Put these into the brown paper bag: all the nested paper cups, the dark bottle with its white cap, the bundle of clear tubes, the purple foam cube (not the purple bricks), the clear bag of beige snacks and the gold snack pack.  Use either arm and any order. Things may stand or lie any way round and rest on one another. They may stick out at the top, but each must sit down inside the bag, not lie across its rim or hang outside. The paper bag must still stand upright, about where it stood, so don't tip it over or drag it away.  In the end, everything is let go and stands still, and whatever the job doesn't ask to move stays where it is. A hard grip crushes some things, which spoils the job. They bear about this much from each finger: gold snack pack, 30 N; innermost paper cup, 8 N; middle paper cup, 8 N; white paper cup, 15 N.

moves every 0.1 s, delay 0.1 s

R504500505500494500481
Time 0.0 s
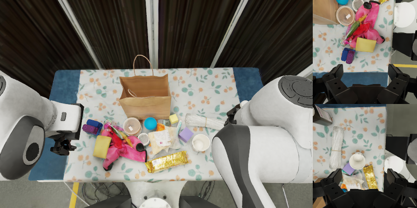C568 R555650279499600496500496400085e554562164 L429647284501600502501502400085e429563164

R509499510500489500481
R514500516500484500484
R515501518500481501493
R515503519500481501500
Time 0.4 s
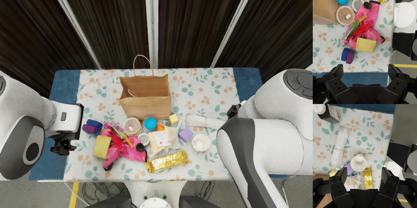C568 R559650284500600497519497402066e555561168 L429647284501600502501502400085e429563164

R516503518500482500500
R516504518500481500500
R515504518500481500500
R515505518500481500500
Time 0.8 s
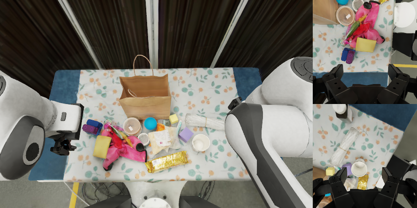C568 R565651291500600497546497411067e558558177 L429647284501600502501502400085e429563164

R515506518500481500500
R514507518500481501500
R515507518500481501500
R515508518501481500500
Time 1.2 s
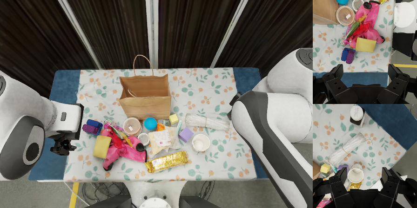C568 R571654298500600497569498428067e560556185 L429647284501600502501502400085e429563164

R515508517501481500500
R515509517500482500500
R515509517500482500500
R514509518500481500500
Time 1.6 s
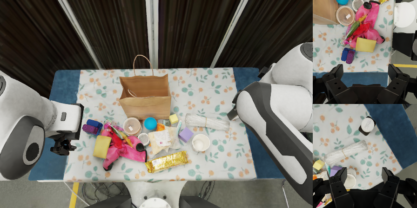C568 R577657305501600498586498450067e561555194 L429647284501600502501502400085e429563164

R513510517500481501500
R514510517500481501500
R513511517500481501500
R512512516500481501500
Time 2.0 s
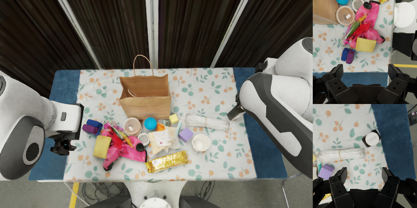C568 R583661312501600499597499477067e561555203 L429647284501600502501502400085e429563164

R512512517500481501500
R513513517501481501500
R512513515501482501500
R507508509500490500500
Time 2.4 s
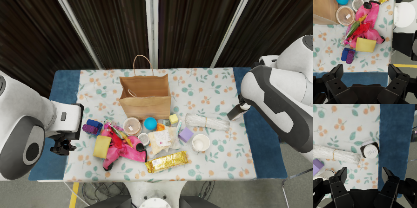C568 R589666319501600500600499505067e560556212 L429647284501600502501502400085e429563164

R504507507500492500500
R504507507500489500500
R506510507500490501500
R506508507500493501500
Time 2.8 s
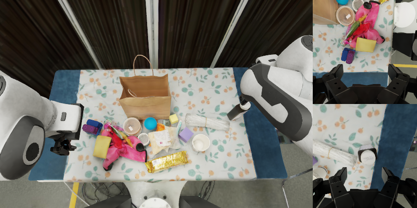C568 R591669321501600500598499521067e560557217 L429647284501600502501502400085e429563164

R502506505500494501500
R502506503500494500500
R502508502500494500500
R502508503501494500500
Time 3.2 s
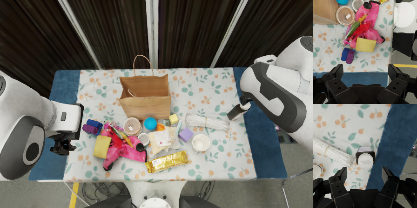C568 R592672323500600499595500530067e559557221 L429647284501600502501502400085e429563164

R501507502501494501500
R501504501500497501500
hold
hold
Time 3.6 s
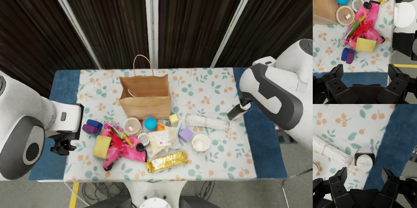C568 R593674324500600500594500535067e559558222 L429647284501600502501502400085e429563164

hold
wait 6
R499512501
R498523502
R499531502
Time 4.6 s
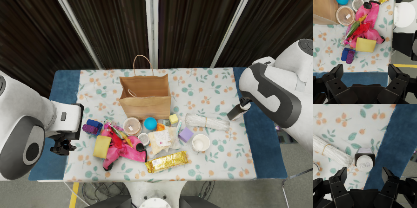C568 R592677324499600499593501535067e559558224 L429647284501600502501502400085e429563164

R499528502
R500514501501499500460
R500505501501499500460
R500499500501500500460
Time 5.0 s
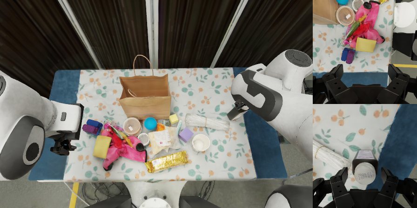C568 R592686324500600499593500536059e557561231 L429647284501600502501502400085e429563164

R501499499500500500460
R500500499500500500460
R500500499500500500462
R500487499500500500462
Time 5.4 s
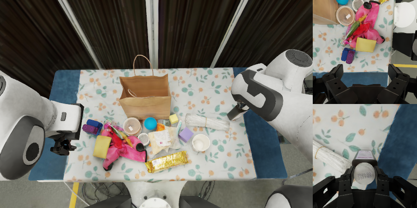C568 R592686325500600500593500536038e558560230 L429647284501600502501502400085e429563164

R500474499500500500462
R497458500500502499490
R495453500500503498490
R489456500499503497490
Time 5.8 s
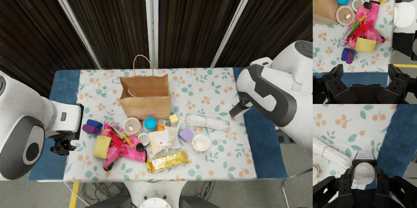C568 R591674325500600500594500535038e559558223 L429647284501600502501502400085e429563164

R484458501499503497490
R483466502499503497490
R484472502499503497490
R493487500
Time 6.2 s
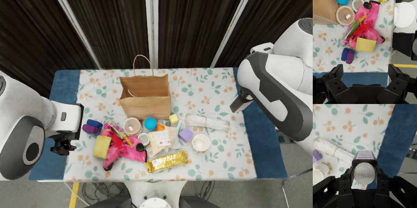C568 R584658325503600500595497531038e559556215 L429647284501600502501502400085e429563164

R499496500
R503501499
hold
hold
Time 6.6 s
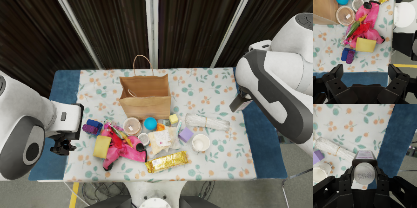C568 R583656325504600499595496530038e559556214 L429647284501600502501502400085e429563164

hold
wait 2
R489487501500501499490
R478475503500503498490
R463463503499504497490
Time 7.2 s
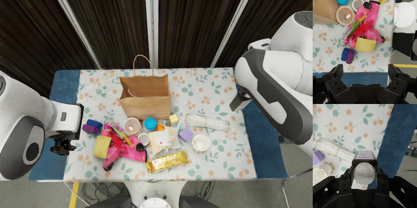C568 R581653326505600499596495529038e559556213 L429647284501600502501502400085e429563164

R459463503499504497490
R457466504499504497490
R455468505499505497490
R462474504499504497490
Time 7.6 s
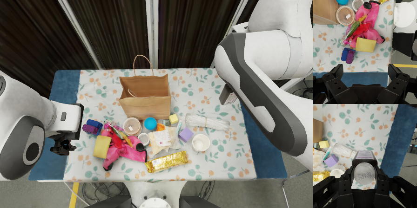C568 R563638328509600498597491523038e557555210 L429647284501600502501502400085e429563164

R468480504499503498490
R473485503499503498490
R481490502
R477489503499502499490
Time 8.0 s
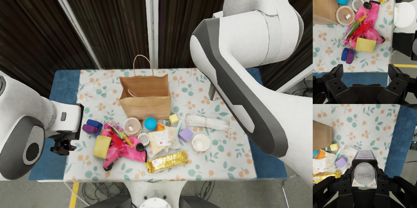C568 R550630329513599497598488519038e554555212 L429647284501600502501502400085e429563164

R476488503499503498490
R467484505499503498490
R476489502
R480491503499502499490
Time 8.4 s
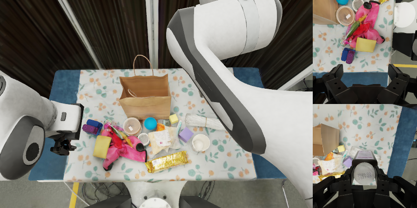C568 R538625330515599496598486515038e551556215 L429647284501600502501502400085e429563164

R476490503499503498490
R464485504499503498490
R475490502
R481492503499502499490
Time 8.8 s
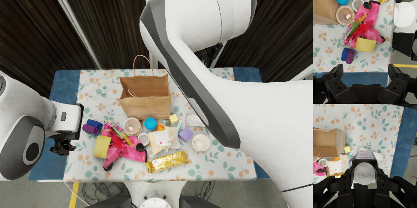C568 R527620331517598495598484512038e548557219 L429647284501600502501502400085e429563164

R476492504499503499490
R462488504499502498490
R474492503
R480493503500502499490
